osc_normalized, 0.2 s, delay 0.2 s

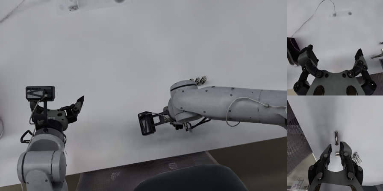R 370 -89 51, 0 8 -100, 100 5 0, 25. L 456 236 228, 80 -13 -58, -15 -99 2, 121. Camera 185 42 1272, 22 -4 -97, -18 -98 0

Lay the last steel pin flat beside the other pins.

[0.008, -0.010, -0.002, 0.006, 0.005, -0.005, 0.59, 0.000, 0.000, 0.000, 0.000, 0.000, 0.000, -1.00]
